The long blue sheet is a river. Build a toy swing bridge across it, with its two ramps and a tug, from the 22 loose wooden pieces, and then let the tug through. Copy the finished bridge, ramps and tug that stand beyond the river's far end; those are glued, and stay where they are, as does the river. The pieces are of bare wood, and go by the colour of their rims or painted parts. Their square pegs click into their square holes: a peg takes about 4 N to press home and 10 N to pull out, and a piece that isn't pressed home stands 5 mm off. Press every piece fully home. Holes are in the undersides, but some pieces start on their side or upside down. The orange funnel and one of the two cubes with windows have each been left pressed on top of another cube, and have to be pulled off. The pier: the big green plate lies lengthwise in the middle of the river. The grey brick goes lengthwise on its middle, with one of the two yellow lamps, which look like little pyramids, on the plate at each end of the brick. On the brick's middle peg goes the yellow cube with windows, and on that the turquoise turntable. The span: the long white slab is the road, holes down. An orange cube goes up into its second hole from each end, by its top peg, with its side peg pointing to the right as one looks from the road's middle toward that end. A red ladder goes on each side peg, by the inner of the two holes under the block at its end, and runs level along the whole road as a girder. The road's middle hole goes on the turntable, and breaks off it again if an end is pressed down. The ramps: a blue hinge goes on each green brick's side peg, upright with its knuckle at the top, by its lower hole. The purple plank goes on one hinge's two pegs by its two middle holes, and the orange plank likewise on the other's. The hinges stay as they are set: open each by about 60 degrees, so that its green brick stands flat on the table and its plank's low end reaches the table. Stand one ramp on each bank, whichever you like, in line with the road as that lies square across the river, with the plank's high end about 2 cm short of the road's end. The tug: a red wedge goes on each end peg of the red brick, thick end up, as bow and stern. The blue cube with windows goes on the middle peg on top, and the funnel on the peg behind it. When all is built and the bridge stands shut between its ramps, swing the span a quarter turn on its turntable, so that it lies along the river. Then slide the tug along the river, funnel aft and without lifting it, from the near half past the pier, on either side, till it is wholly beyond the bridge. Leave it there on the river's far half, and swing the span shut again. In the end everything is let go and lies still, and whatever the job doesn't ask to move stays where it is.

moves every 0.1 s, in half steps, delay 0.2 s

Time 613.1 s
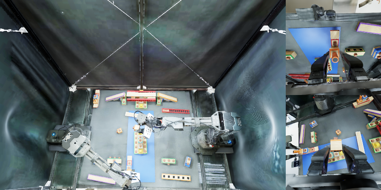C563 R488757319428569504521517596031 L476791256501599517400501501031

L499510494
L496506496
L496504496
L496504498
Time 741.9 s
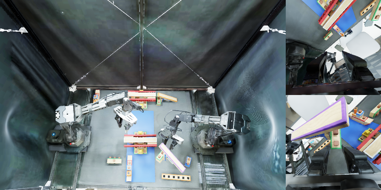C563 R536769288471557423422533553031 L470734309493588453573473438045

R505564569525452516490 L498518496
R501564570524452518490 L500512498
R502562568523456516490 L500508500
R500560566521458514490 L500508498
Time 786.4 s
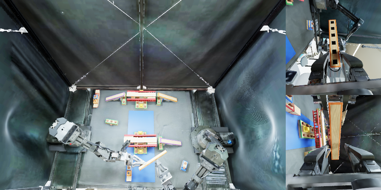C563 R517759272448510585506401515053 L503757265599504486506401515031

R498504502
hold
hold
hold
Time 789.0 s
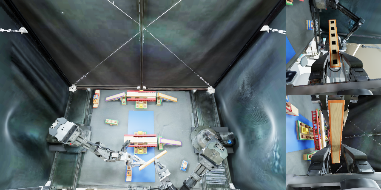C563 R516759274448510585506401515031 L503757265599504486506401515037

hold
hold
hold
hold
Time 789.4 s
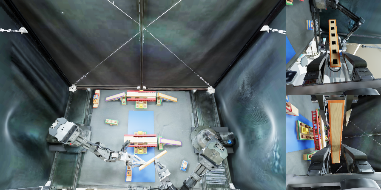C563 R516759273448510585506401515031 L503757264599503485506401515044

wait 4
L484500502
L465500505
R503504506497502492490 L428496519501502506500
R509508511495502485490 L399492529503504514500
R524520522489502469490 L403510529507512531500
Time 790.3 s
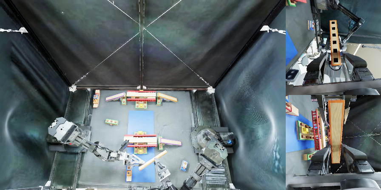C563 R516759273448511585505401516031 L497758266599505485507401515044

R537532532484502454490 L423530527512518543500
R553542537479500442490 L472546515514518544500
R560550540476500435490 L513552507514514540500
R571552535470496435490 L530536499509508527500
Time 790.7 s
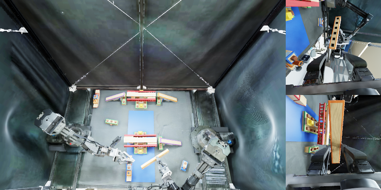C563 R523765277454534582476406526031 L484761269592529476532406508044

R576554529466494436490 L532524499506504517500
R583554518463492440490 L520512500503502508500
R585554510461490442490 L514506503
R590552501457486444490 L510500505
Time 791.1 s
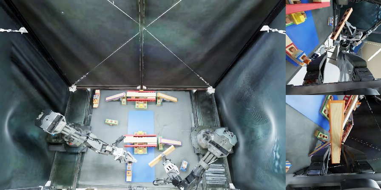C563 R534772281466561572447425539031 L487765268588539474541409504044

R593550491453484447490 L508502503
R594546481448482453490 L508500505
R597542473446480457490 L510500505
R594534465443480462490 L508500505
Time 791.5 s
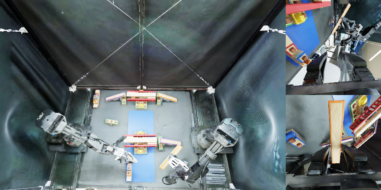C563 R550779279482586548423457547031 L488766268588540473542409503044

R593530457443478466490 L504500502
R578530457446482475490
R568534458452486479490
R543550472467492487490
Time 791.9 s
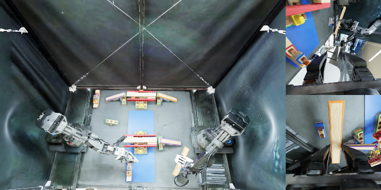C563 R565783272495599515411489544031 L489765268588540474542409504044

R525564486483496492490
R511558495494500495490
R506548501
R504532500
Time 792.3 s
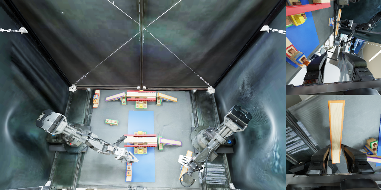C563 R570790268498600500409498541031 L489766268588540474542409504044

R506522503
R506516503501502494490
R506514503
R504512502
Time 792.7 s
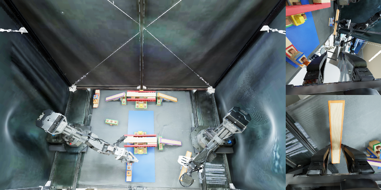C563 R570792268498600500409498541031 L489766268588540474542409504044

R504512502
R504510502
R504506502
hold
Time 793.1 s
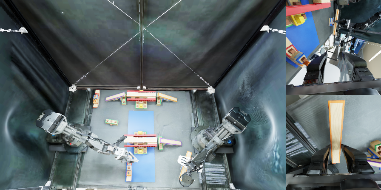C563 R571794268500600500409500541031 L489766268588540474542409504044

hold
hold
R500504500500498500490
R500506500
R500508502502498498490
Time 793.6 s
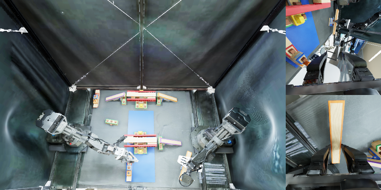C563 R571794268500600500409500541031 L489766268588540474542409504044

R502510502504498496490
R504510502
R502508502504500496490
R504506502
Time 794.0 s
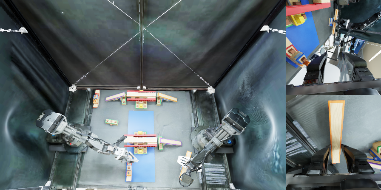C563 R571796269502600502408501540031 L489766268588540474542409504044

R502506502
hold
hold
R502508502
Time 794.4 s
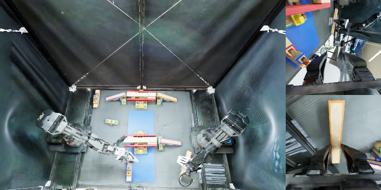C563 R572797269503600503408502540031 L489766268588540474542409504044

R504516502
R504522504498500502490
R504524504
R506518505
R506514505
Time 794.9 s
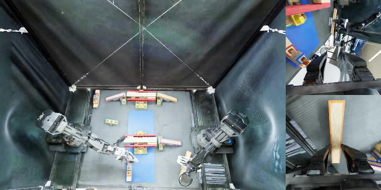C563 R572799269502600502408501540031 L489766268588540474542409504044

R502510502500500500490
R498504498498500502490
R496500496
R495496493
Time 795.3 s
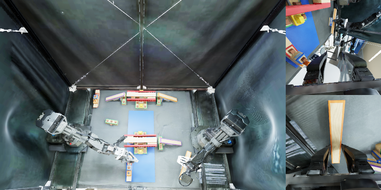C563 R572799269501600501408501540031 L489766268588540474542409504044

R496498496
R496498498
R496498498
R496498496
R498498496
hold
hold
R498498496
hold
R496498498
R496498498
R498498496
R496498498
R498500498
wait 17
L502504498506502503509
L506504497512506505509
L516508496523516514505
L524512498532522519500
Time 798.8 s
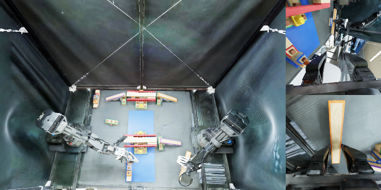C563 R571799269501600501408501540031 L489766268587541474543410500052

L527512509542528524500
L525510516548532527500
L517504528549534529500
L512502539551536529500
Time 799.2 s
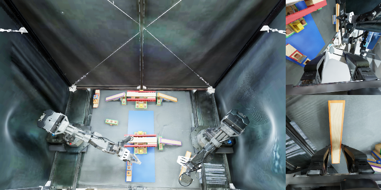C563 R571799269501600501408501540031 L492767268576558471552419472053

L505492553547536529500
L498486562545536530500
L489484571545536532500
L482482581543534534500
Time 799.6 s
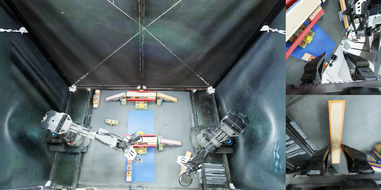C563 R571799269501600501408501540031 L493767275557578476552442437053

L473488590543534538500
L467490597540534540500
L460498603536532544500
L456502606534532545500
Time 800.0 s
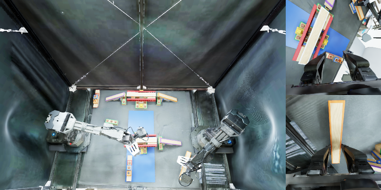C563 R571799269501600501408501540031 L488765290533593488543473414053

L452506606527532549500
L448510606525532551500
L442512603519530554500
L440512601515530556500
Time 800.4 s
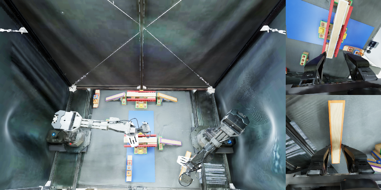C563 R571799269501600501408501540031 L479767311500600503522503402053

L437508596509528557500
L437506594504526559500
L435502588498524560500
L434500584494520562500
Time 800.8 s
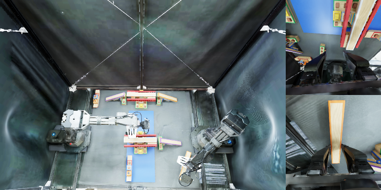C563 R571799269501600501408501540031 L470769325471595510501511401053

L443530571491516557500
L450560562489512551500
L468588537493506531500
L478602516499502514500
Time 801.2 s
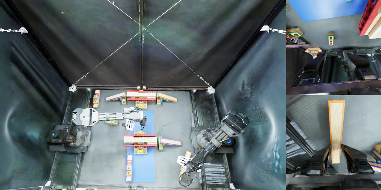C563 R571799269501600501408501540031 L461774339442581511484502401053

L476592504
L466574503
L468546501
L470530501502496504500
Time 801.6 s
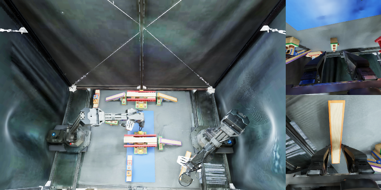C563 R571799269501600501408501540031 L457791341439578512481500402053

L478512502502494504500
L486504501502494502500
L488498501502494502500
L488498499
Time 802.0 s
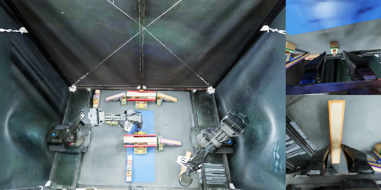C563 R571799269501600501408501540031 L455794342438578511482500402053

L488498499
L490496499
L492496499
L496496500
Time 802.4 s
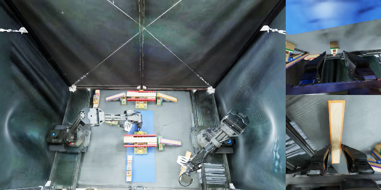C563 R571799269501600501408501540031 L454795342438577511483500401053

L496496500
hold
hold
hold
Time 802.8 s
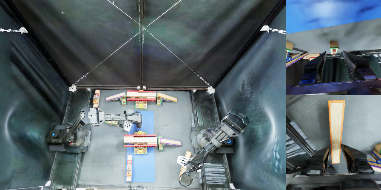C563 R571799269501600501408501540031 L454795342437577511484500401053

L502496500
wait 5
L494508501
L486518503
L476532504
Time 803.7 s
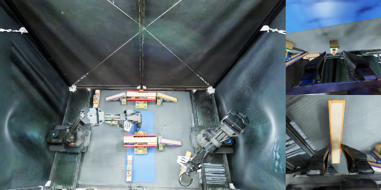C563 R571799269501600501408501540031 L454794341437577511484500401053

L467540507500502500500
L471534505
L480524504
L490514503
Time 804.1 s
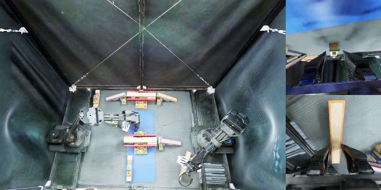C563 R571799269501600501408501540031 L449800342437577511483500401053

L494508501
L498504502
hold
hold
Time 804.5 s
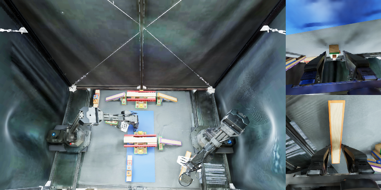C563 R571799269501600501408501540031 L448801342438577511483500401053

L498502502
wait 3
L498502500500500502460
L500502500500500502460
L498502500500500502460
L500502500500500500469
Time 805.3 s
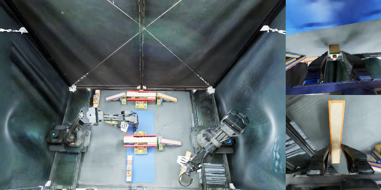C563 R571799269501600501408501540031 L448801342438577511483500401031

L500502500500500500469
L500502500500500500469
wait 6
L506482501
L512462503500500496490
L512424501
